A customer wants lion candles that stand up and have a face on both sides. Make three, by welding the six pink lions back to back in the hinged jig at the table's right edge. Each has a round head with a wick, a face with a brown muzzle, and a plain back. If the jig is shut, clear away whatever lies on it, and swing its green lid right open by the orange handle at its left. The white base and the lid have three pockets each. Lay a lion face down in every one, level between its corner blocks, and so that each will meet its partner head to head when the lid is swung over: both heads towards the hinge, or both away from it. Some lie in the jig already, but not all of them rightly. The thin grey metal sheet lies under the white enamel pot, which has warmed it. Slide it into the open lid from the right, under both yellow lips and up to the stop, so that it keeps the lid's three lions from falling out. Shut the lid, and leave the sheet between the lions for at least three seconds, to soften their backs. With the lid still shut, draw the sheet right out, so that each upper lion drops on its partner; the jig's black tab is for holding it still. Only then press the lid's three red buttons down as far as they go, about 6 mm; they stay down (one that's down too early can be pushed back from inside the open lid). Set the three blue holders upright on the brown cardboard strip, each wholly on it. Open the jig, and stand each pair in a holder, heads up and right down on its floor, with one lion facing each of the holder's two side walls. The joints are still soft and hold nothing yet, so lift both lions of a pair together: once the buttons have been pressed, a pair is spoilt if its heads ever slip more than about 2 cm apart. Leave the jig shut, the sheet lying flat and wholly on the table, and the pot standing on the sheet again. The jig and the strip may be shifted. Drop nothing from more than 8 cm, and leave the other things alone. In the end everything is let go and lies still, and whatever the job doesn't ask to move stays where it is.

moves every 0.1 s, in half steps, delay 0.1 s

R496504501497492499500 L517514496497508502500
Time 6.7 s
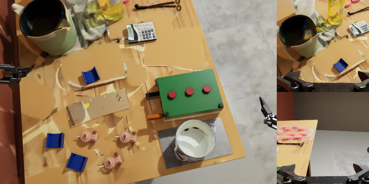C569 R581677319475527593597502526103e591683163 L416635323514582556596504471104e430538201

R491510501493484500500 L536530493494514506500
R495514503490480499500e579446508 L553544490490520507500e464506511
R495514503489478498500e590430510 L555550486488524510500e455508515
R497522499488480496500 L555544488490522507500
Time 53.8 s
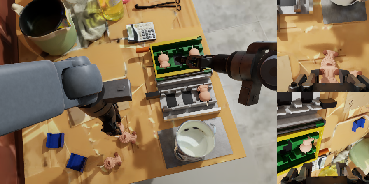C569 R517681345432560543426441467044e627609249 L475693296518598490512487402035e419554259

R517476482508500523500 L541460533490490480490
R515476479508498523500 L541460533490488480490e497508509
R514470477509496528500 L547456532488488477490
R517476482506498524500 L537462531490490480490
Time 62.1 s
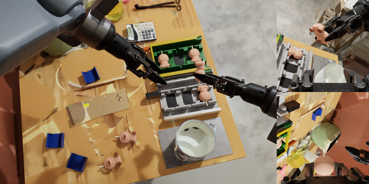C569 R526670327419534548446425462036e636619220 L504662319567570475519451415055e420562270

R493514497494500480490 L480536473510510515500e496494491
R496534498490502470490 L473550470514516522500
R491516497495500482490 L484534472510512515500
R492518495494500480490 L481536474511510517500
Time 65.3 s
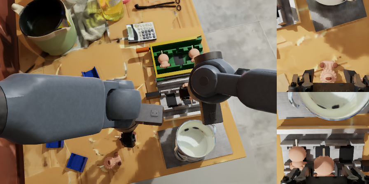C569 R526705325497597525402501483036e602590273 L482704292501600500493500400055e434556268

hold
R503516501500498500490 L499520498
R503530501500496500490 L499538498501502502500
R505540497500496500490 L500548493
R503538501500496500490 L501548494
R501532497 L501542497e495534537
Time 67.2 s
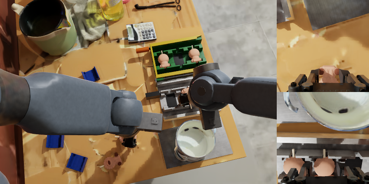C569 R526717325496597525402501479044e601596276 L481717292500600501492501400036e434563276

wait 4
R500480500 L500474500
R500462500 L500446500
R498434508 L508434512507504496490
R499416513 L514436517513506494490
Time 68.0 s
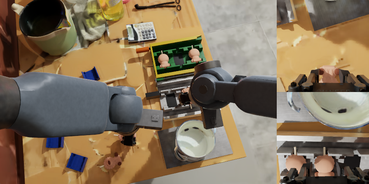C569 R527711324496597524402501479044e604594273 L482708293501600503491503400036e432559271

R498436518499500517500 L515456516521512491490
R496468517496500531500 L514476517528518489490
R505484516495502537500 L514488515529520486490
R501484516495502539500 L517490515529520486490
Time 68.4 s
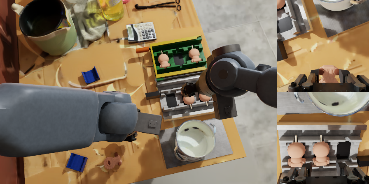C569 R525702327478595522404483478044e612594265 L486701299511597522481523405036e427555264

R503486519493504538500e545530456 L516492518530518488490e481500493
R504486521495502537500e534524464 L515492516530518488490
R507488522495502537500 L515494516529520486490
R510490522492504536500 L515496516527520487490
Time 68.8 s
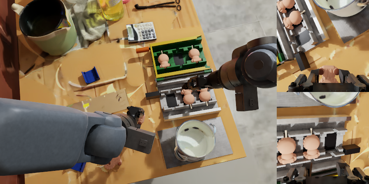C569 R525699330452586518413455480044e620601257 L490698305525587542471548417036e423556264

R507490522492502536500 L515496516527518487490
R506486524495502537500 L518496517529518486490e475534531
R509488525495504537505e506516494 L515498516527518487490e473542536
R508488523493504538505e501508504 L514498517527518487490
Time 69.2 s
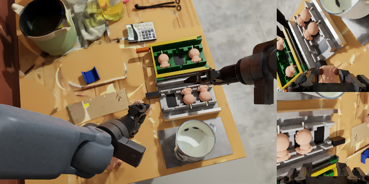C569 R524695333429569515429432483045e624608254 L494696311540573556466568436036e420561269

R511492524494502535505 L516496521527518487490
R510494522494502535500 L515498519527516487490
R508492523494502535500 L516496525526518485490
R506490524495502537500e483516533 L516498528523520485490
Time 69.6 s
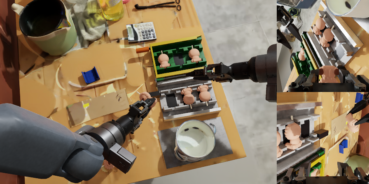C569 R525692337413548512450414486049e623612256 L499694315556555563466584458036e419569276

R505490526493502538500e476514540 L517494537518524484490
R510498522493502533500 L519492540512528482490e478528514
R510498522493502533500 L518486550514528481490e477530512
R507494522494502535500 L517488551514528481490
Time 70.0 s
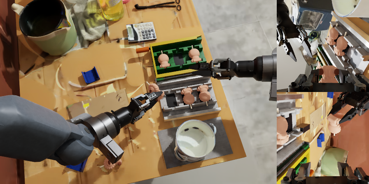C569 R525689341403523511476403491049e619618263 L504691321575539554471592475036e417576281

R504492524495502537500e462536548 L517490548514530484490
R505492523495502537500e457538552 L518488550514530484490
R505500518494500528505 L520488549514530481490
R508502516495500518505 L519490547512528482490
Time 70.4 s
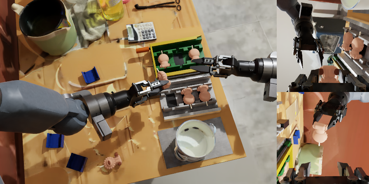C569 R526686344401497511502400495050e613626271 L509688329590523537479597490036e416583285

R505502511498500508500 L510494534508516490490
R500498507 L510492530509512492490
R498498504 L515492519508516490490
R497498502 L512496523506514491490
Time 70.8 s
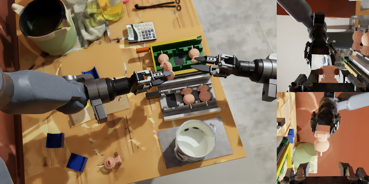C569 R526687345401494511506400496053e611629273 L512687334595515526485599498036e417591289

R497498502 L510496520505512492490e493532512
R499498503 L506498513503508493490e490526507
R498498501e493492507 L503496515504506495490
R497498502e491492508 L505496511502508496490
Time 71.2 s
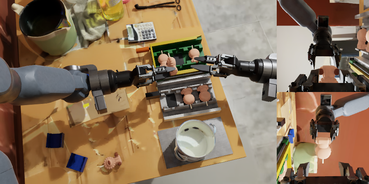C569 R526687345401493511506400495053e611629273 L513686337598510519489599502036e417596292

R497498502 L508496512503508493490
R499496503 L507496510503508493490e490528507
L504500507502506496490e485522503
L498498508
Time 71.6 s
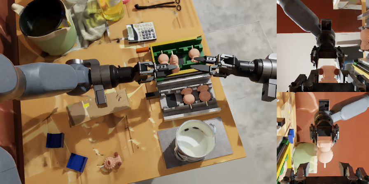C569 R526687345401494511506400496053e610628274 L515685339599506513493600504036e417600293

hold
hold
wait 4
R478496503500502500500
R454494503
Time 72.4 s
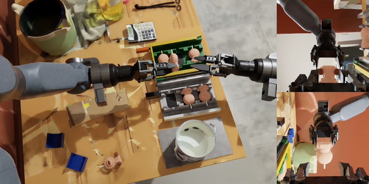C569 R525686346401494513505400495053e610628274 L515685339599506513493600504036e416601293

R435490499502502499500
R428486504
R439488501
R452492500 Le488504496
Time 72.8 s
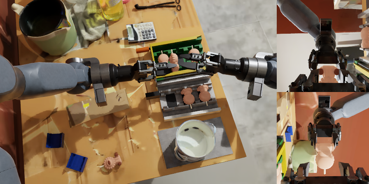C569 R512685347401494514505400495053e609626275 L515685339599506513493600504036e416601293

R477498501 Le488504496
R491496501e491492508
R498498501502500499460e494490506
R499500498502500499460
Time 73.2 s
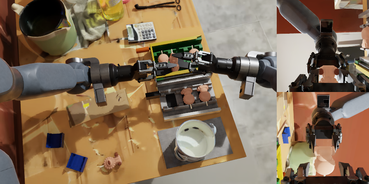C569 R510684348401494513505400494043e607626277 L515685339599506513494600504036e415601292

R501502497500500500460
R501502497500500500466
R499500498500500500466
R499500498500500500466
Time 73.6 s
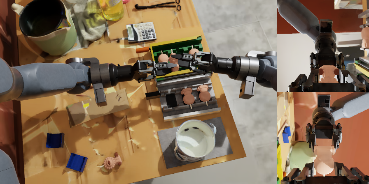C569 R510684348401495514505400494035e607625277 L515685339599506513493600504036e415601292

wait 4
L501500502500500500521
L501500502500500500521
L500500500500500500519
L502498499500500500506
hold
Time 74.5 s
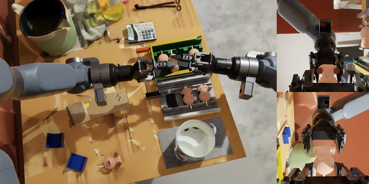C569 R509684347401495513505400494035e607625277 L515685339599506513493600504055e414601292

hold
L502496499
L502496499
hold
R515502505501500497490 L475496497
R529504508500500493490 L451494494
R526508514503502479490 L434500486495494503500
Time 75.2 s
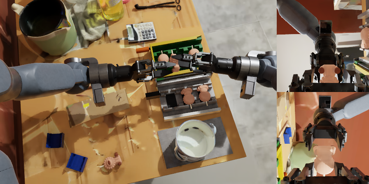C569 R512684348401497513503400494035e607623277 L510685338599506513493600504055e412599291

R513514513504502466490 L435502473489490505500
R503506512503500465490 L454506466482482509500
R502508511503498465490e486428504 L470510465476476511500
R502512511503498465490e478426507 L482508454473478510500
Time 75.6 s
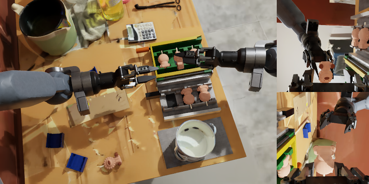C569 R515688351403522514477403491035e608613275 L500686334596515525487599492055e405592285

R499514510505498463490 L482512454473478513500
R501512509505500463490 L482510454473476513500
R501512509503500465490 L482508454474476512500
R498510508503500465490e459430507 L483510452474476512500
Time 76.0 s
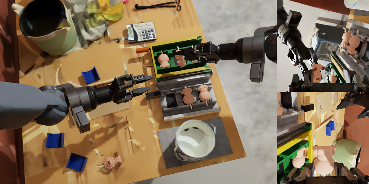C569 R515691354412544515454412489035e604601276 L496688327589528536482594473055e403583278

R500512507503500465490e452430510 L484510453474476512500
R502514506504498462490 L484510450473478513500
R504516509504498462490 L484510453474478515500
R499514510505498463490 L485510455475478514500
